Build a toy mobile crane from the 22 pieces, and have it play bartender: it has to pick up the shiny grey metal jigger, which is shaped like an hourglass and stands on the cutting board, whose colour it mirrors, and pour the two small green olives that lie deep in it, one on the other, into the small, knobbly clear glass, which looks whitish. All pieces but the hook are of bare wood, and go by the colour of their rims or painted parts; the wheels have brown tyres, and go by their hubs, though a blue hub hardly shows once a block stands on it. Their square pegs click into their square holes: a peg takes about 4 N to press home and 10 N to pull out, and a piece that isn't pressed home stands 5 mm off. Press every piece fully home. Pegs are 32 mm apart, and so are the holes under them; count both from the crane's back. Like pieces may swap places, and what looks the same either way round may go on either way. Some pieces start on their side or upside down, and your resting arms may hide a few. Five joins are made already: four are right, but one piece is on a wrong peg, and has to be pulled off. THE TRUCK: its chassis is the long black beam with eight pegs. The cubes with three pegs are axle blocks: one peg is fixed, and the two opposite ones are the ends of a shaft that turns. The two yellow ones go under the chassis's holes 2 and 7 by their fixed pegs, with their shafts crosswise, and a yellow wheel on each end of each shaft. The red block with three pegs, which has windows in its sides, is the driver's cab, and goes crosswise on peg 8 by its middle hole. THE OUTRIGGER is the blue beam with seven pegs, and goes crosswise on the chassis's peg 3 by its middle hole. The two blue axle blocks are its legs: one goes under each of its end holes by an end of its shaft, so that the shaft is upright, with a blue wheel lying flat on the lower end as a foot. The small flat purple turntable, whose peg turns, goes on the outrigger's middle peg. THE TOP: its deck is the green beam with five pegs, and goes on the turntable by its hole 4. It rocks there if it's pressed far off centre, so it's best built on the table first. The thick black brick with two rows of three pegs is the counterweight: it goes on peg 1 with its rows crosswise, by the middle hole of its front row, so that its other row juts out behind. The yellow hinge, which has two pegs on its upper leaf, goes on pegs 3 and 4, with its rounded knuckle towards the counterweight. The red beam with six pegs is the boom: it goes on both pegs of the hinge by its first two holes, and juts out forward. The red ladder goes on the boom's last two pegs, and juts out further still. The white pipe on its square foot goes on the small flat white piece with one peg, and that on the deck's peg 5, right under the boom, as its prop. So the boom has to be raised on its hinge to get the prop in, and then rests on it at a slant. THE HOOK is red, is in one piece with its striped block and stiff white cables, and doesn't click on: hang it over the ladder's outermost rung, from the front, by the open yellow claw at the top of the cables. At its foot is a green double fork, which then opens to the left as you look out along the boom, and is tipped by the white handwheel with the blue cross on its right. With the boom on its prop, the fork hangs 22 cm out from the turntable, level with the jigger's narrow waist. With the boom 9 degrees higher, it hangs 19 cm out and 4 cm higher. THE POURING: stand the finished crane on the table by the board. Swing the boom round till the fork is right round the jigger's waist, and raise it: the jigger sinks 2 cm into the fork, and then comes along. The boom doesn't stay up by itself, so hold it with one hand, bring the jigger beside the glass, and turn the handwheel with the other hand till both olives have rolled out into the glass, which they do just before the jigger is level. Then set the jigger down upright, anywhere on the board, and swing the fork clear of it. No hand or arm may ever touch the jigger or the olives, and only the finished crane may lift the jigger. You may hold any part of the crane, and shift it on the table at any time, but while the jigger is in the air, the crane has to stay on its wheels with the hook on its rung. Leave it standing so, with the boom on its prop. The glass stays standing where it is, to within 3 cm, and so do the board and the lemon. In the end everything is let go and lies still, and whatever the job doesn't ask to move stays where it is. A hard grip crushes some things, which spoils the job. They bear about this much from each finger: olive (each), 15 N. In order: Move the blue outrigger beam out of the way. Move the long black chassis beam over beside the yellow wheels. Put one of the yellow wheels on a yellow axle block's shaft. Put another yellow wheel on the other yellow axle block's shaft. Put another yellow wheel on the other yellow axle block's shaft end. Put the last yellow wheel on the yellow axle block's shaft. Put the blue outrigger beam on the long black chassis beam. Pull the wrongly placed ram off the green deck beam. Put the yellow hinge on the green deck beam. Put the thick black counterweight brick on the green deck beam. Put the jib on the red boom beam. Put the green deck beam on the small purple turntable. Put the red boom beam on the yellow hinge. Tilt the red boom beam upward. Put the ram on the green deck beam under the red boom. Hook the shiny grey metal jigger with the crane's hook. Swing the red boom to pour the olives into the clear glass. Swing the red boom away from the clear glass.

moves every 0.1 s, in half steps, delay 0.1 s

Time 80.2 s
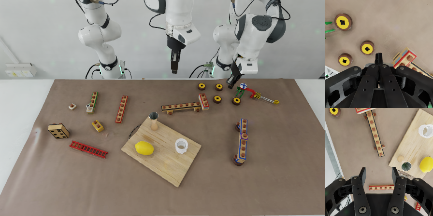C554 R525652405501600502495503400053e433593483 L594679409499600504431502428000e612588523

R556672500498470502500 L556476502494488494500
R534682500496478502500 L538482500494492494500
R522684504496482502500 L528486500492496494500
R518676506494484502500 L520486500492498492500
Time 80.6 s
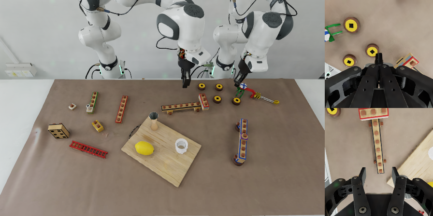C554 R532676405501600503505503400053e437596478 L597678409498600504433502426000e612589525

R518668510496486502500 L518486500492498492500
R518648508496486502500 L518486500492498492500
R518634506496488500500 L518488500494498492500
R516612502496490500500 L518490500494498492500
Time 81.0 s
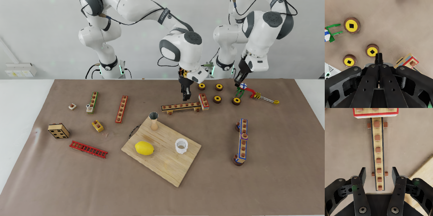C554 R534700407500600503510503401053e440599474 L598677409498600503433501426000e612589526

R512594500496492500500 L514494500494498494500
R508570500496494500500 L508498498496498496500
R506554498494496500500 L502500496
R504532496494496502500 L500502494
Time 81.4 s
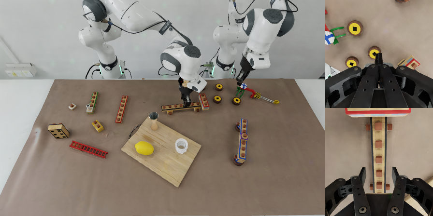C554 R535712408500600504513503401053e442602470 L600675410500600501433501425000e612589528

R502518496494498502500 L498504494
R502510496 L498502494
R502506496 L498502496
R502506496 L498502496
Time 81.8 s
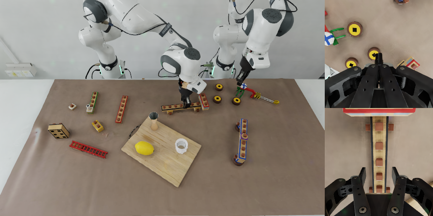C554 R535713408500600503514503401053e443603469 L600676410501600500434501425000e612589528

R502506496
R502508496
R500506498
R500506500
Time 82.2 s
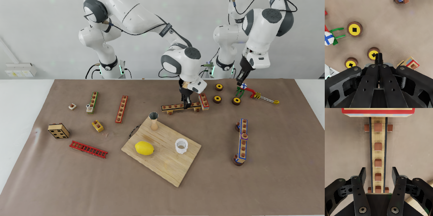C554 R536714407500600501514501401053e443603469 L600676410501600500434501425000e612589528

hold
hold
hold
hold
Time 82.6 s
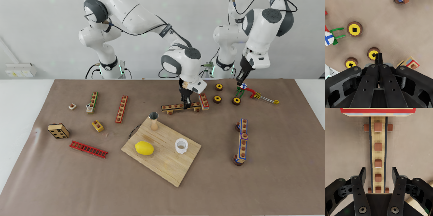C554 R536714407499600501514501401053e443603469 L600676409501600500434501425000e612589528

hold
hold
hold
hold
L498496498
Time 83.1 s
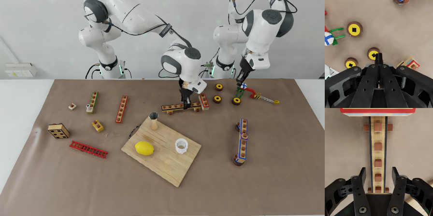C554 R536714407499600501514501401053e443603469 L600676409501600501434501425000e612589528

L498496498
R500508500 L500496498
R500518500
R500516500
R500520500
R498518498
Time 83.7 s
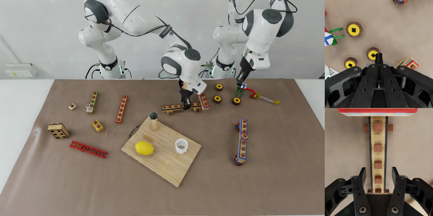C554 R536716407500600501514501401053e444604469 L600676409501600500434501425000e612589528

R498518498
R498516500
R498516500
R498516500
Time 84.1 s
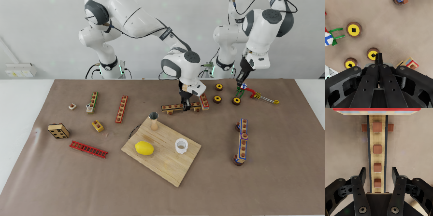C554 R536719407500600501514501401053e444605468 L600676409501600500434501425000e612589527

R498514500
R498508500
R498504500
hold
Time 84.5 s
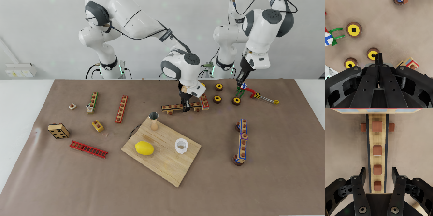C554 R536721407500600501514501401053e444605467 L600676409501600500434501425000e612589527

hold
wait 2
R498498502500500500460
R498498502500500500460
R498498502500500500460
